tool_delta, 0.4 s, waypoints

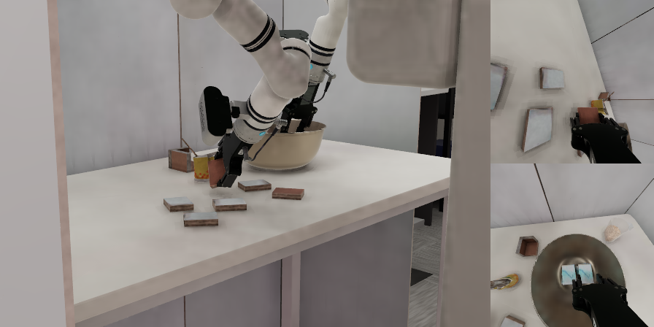R 109 244 1524, -26 91 31, 77 0 64, 46. L -44 274 1257, -36 65 68, -11 -75 66, 55. Camera 326, 0 21 98, 100 0 0

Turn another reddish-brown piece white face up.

R500500500500500500499 L505510508489492398494
